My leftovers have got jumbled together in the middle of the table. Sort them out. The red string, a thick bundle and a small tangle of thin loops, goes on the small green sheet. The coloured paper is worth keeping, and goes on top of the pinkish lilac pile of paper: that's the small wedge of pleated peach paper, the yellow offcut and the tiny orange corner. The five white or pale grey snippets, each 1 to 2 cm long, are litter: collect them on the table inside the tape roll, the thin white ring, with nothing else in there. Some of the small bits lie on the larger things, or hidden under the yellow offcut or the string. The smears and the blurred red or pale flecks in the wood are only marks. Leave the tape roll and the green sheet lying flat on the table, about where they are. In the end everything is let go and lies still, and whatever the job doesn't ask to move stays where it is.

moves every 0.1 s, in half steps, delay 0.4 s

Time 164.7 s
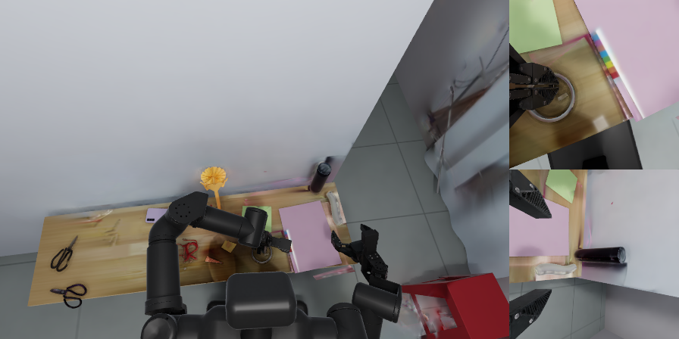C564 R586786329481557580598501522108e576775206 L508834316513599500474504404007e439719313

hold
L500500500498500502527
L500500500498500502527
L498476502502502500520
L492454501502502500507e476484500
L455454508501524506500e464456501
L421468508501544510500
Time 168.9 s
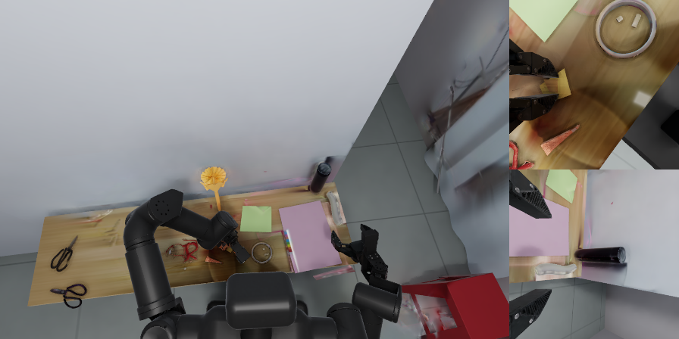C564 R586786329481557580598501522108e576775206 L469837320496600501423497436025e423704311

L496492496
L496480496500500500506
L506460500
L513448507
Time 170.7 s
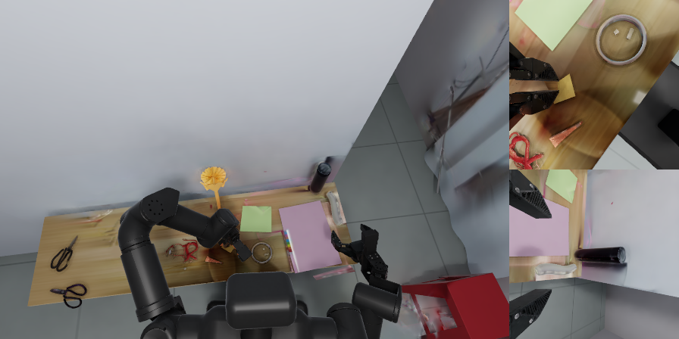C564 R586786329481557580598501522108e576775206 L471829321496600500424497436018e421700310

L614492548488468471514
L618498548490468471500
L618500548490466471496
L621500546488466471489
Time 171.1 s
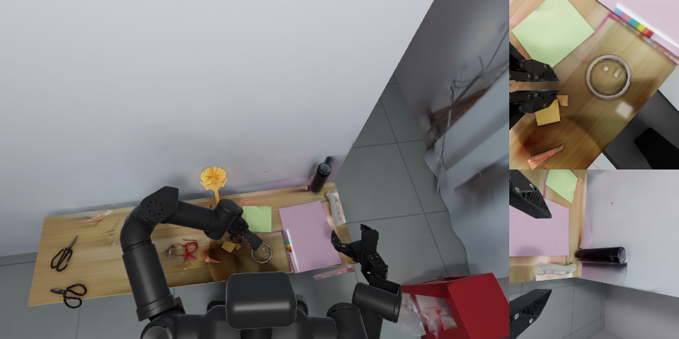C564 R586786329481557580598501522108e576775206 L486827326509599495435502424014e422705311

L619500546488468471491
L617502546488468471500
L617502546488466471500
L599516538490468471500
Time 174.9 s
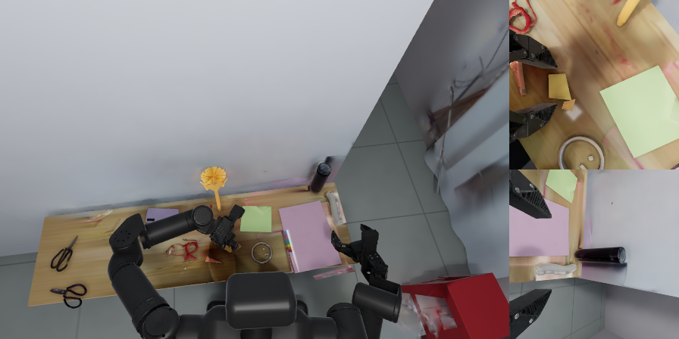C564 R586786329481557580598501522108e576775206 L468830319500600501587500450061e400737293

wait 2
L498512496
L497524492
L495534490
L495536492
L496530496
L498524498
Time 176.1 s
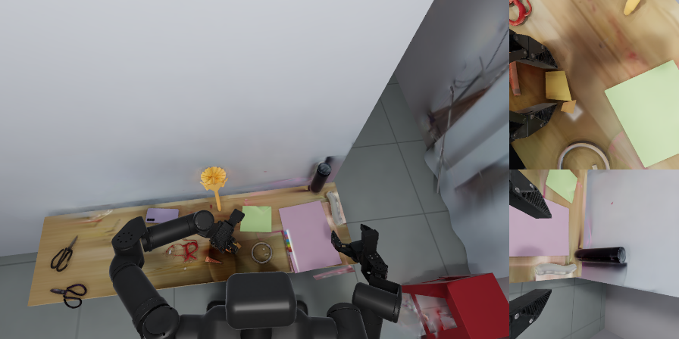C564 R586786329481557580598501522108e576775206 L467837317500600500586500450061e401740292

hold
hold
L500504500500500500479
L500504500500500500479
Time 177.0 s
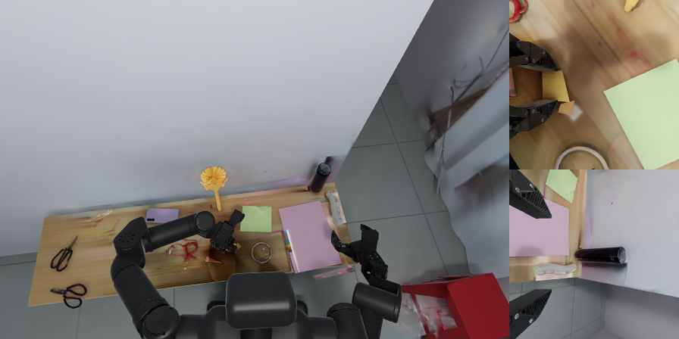C564 R586786329481557580598501522108e576775206 L468839317500600500586500450050e401741292

L500478500
L508460503
L516446503
L514464505
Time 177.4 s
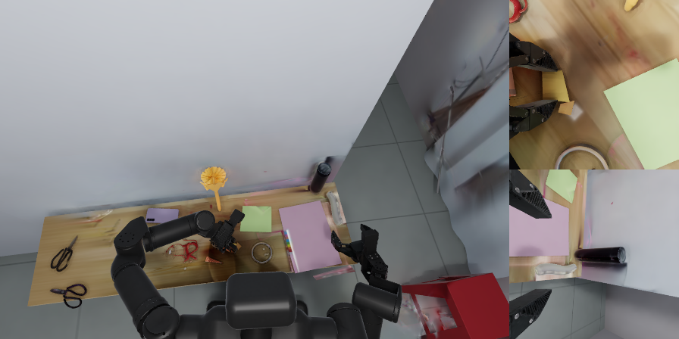C564 R586786329481557580598501522108e576775206 L468839317500600500586500449050e401740292

L505486508
L500496504
L500496504
L500496504
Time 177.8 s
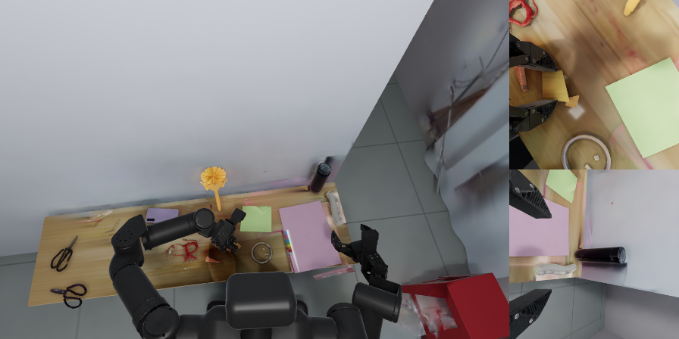C564 R586786329481557580598501522108e576775206 L469832316500600499586499450050e401738293

L500496504
L500498504
L502498502
hold
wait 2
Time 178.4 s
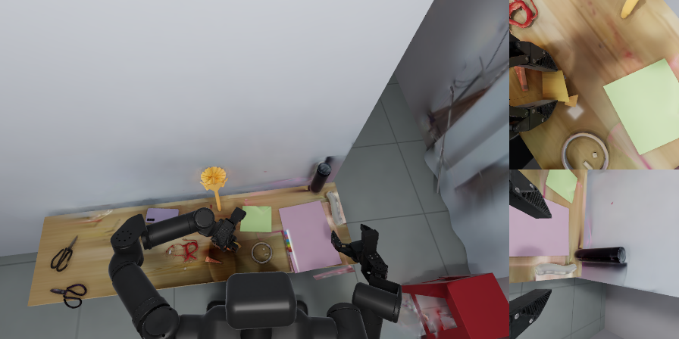C564 R586786329481557580598501522108e576775206 L469831316500600500586500450050e401737293

hold
L520496498502506498490
L538492497504514494490
L567486493507524489490
L583482491507528485490
L603482488508534481490
L609484489510538481490
L613490487510540481490
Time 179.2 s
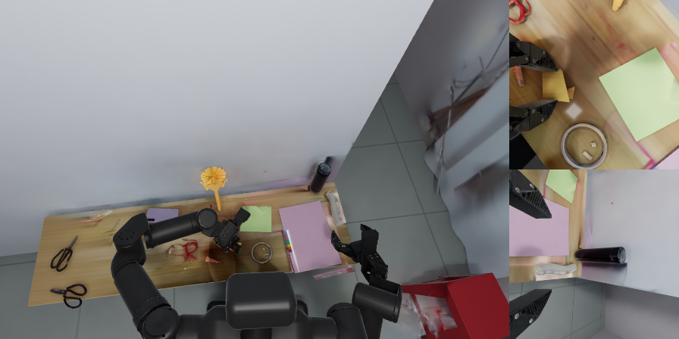C564 R586786329481557580598501522108e576775206 L475830316503600502583499444050e403738295

L615496487510538481490
L613498489510536481490e564498527
L611500487510538481490e564494525
L607502489511538483490
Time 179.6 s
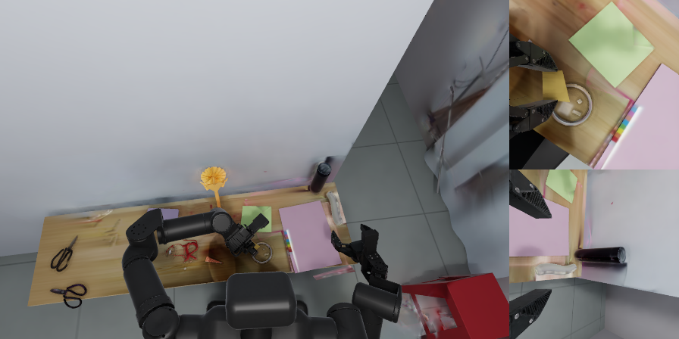C564 R586786329481557580598501522108e576775206 L496827314518598506565493424050e412739300

L608504485509538483490
L608504485509538483490
L605502487509536483490
L585520489509534485490
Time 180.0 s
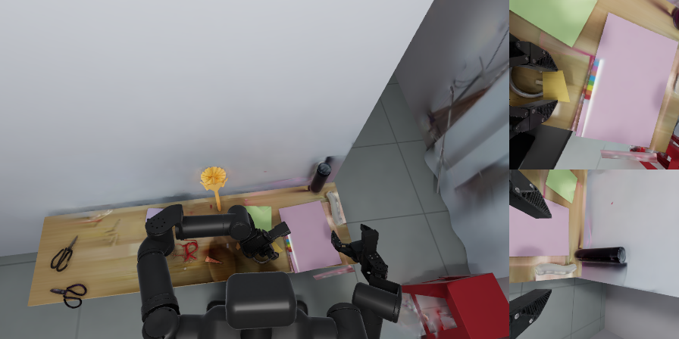C564 R586786329481557580598501522108e576775206 L521826312534594506540492409050e426739305

L563538493509534485490
L527546494505520492490
L502544496502508498490
L496528496
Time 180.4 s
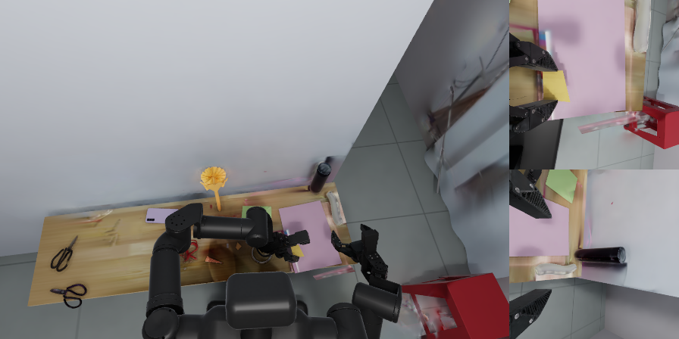C564 R586786329481557580598501522108e576775206 L541825310546589502515494401050e438740307

L495514494
L498506498
L498506498
L498504498
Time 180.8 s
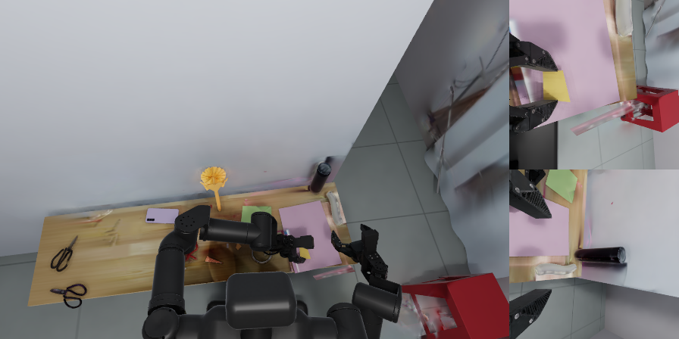C564 R586786329481557580598501522108e576775206 L550833309553584498499499400050e443741307

hold
hold
hold
L500500500500500502514
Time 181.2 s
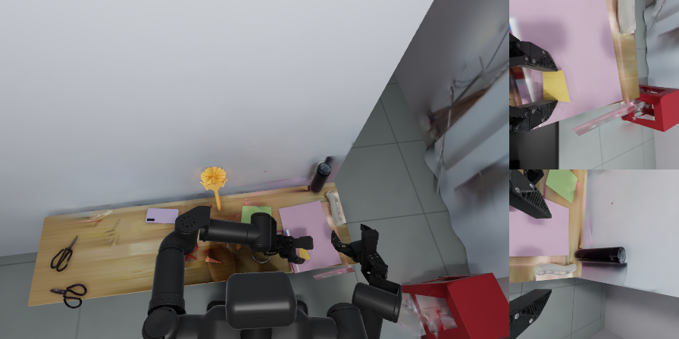C564 R586786329481557580598501522108e576775206 L550834309553585498499498400050e443742307

L500500500500500502511
L498478502500500500508
L494460503
L463454511505512508500
L433462512511526517500e476444522
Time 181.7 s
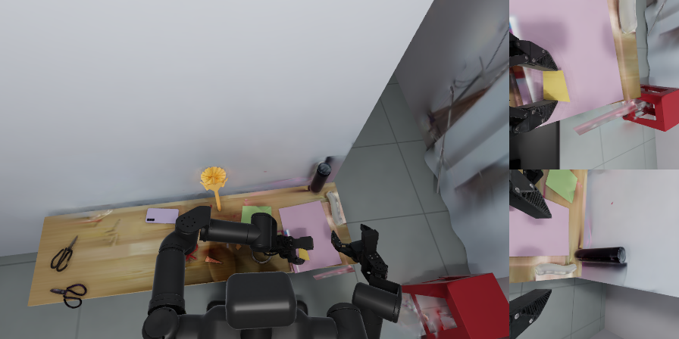C564 R586786329481557580598501522108e576775206 L550834309553585498499498400051e443742307

L406482522514532521500e468438519
L392498517512534523500
L382504518512534525500
L384502518512534525500
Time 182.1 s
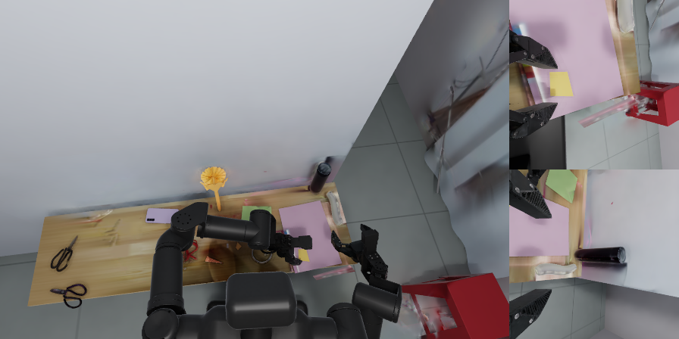C564 R586786329481557580598501522108e576775206 L544828309549587495492499400059e440736309

L384502520512534525500
L382504520512534523500
L382504520512532523500e466446497
L380504516512532525500
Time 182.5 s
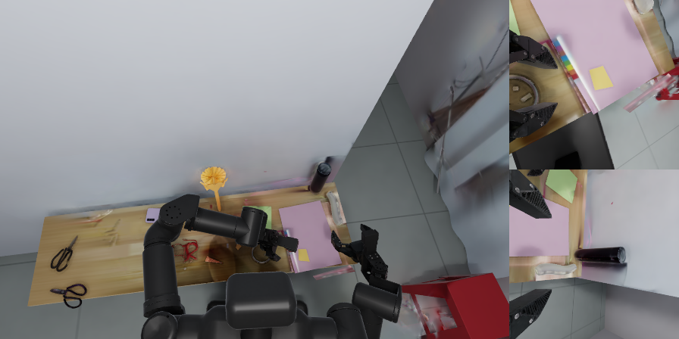C564 R586786329481557580598501522108e576775206 L522827312532594493467504406059e433723312

L397502513510530523500
L405500514508526521500
L427500512507520515500
L445500509505514510500
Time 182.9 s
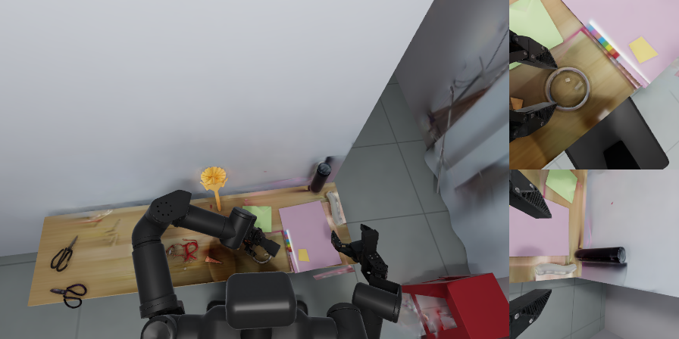C564 R586786329481557580598501522108e576775206 L499828316514599495444504417059e427711312

L472500504503508506500
L490498503
Le494504500
Le492504499
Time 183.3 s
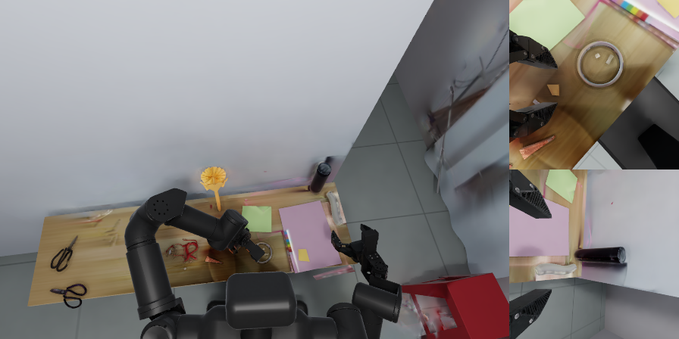C564 R586786329481557580598501522108e576775206 L482829318502600499430500428059e425704312

hold
hold
hold
hold
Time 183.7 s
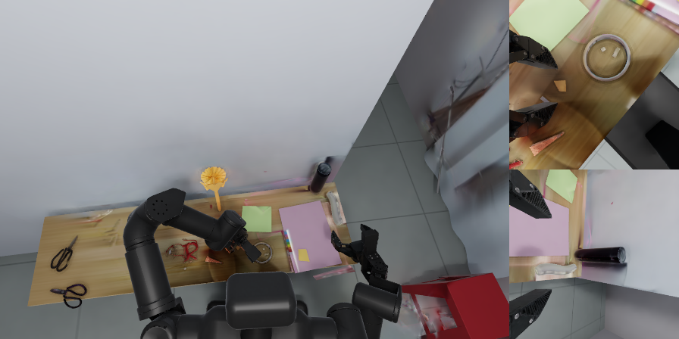C564 R586786329481557580598501522108e576775206 L479829319499600500429500430059e424702311

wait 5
L500512498500498500475
L500524498500496500475
L500532500500496500481
L500536500500498500493
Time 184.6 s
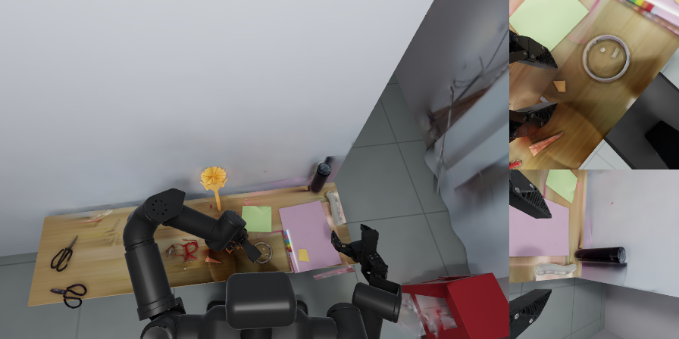C564 R586786329481557580598501522108e576775206 L479829318500600500429500430059e424703311

L500530500
L498524500
L498516502
L498512502e492516497
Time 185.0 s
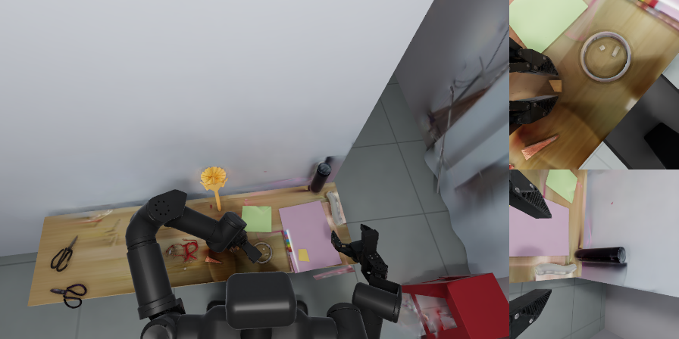C564 R586786329481557580598501522108e576775206 L480833318500600500430500429035e424706312

L498506502e492512497
hold
hold
hold
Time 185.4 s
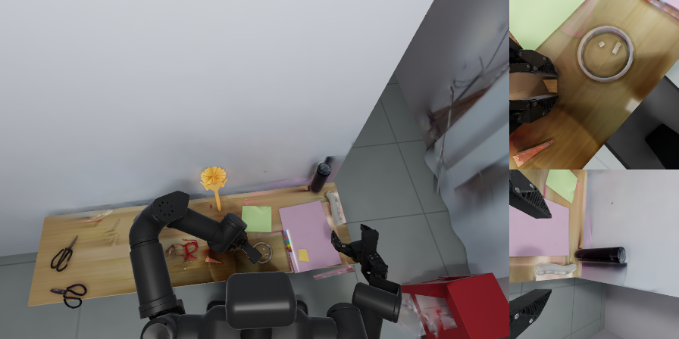C564 R586786329481557580598501522108e576775206 L480837318500600500430500429034e425710312

L500500502500498500480
L500502502500498500480
L500502500500500500485
L500500500500500500495
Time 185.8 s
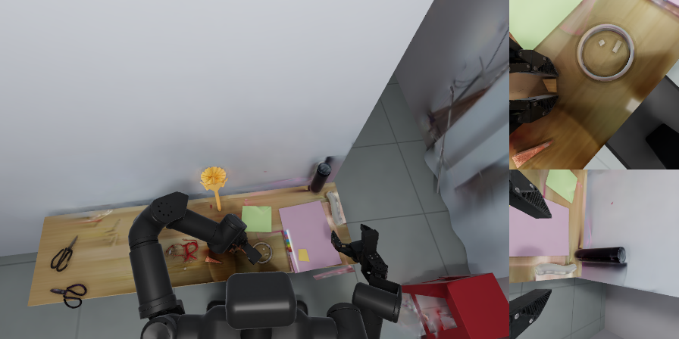C564 R586786329481557580598501522108e576775206 L479838318500600500430500429034e425711312

hold
hold
L500488500
L500478500500500500506
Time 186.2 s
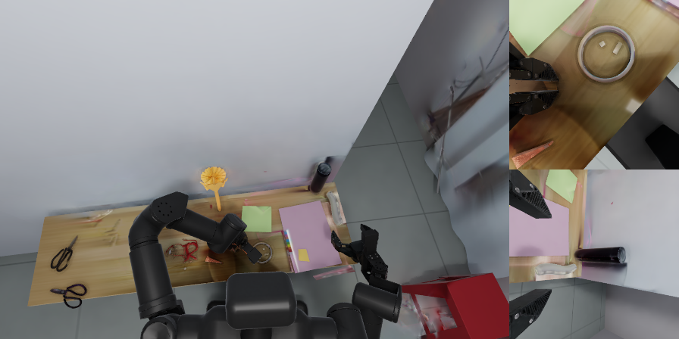C564 R586786329481557580598501522108e576775206 L480838318500600500430500428018e425711312

L508458505
L515446509
L515464511e492484497
L505486506e492498497
hold
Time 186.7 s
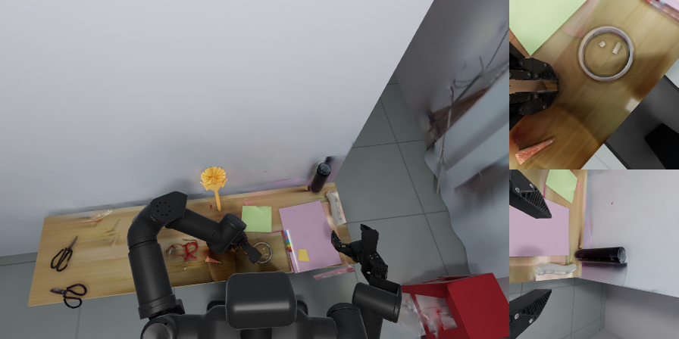C564 R586786329481557580598501522108e576775206 L479836318500600500430500428018e424710312

hold
hold
hold
L521494510501490492500
